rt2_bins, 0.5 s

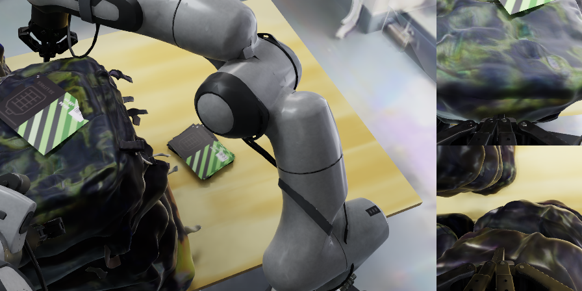R 747 -153 544, 16 31 -94, -44 -82 -35, 0. L 364 95 555, 36 -41 -84, -50 -84 20, 0. Camera -77 119 1252, 41 -43 -81, -72 -69 0

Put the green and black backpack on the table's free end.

0 113 137 128 133 137 132 255 142 119 130 128 129 129 255
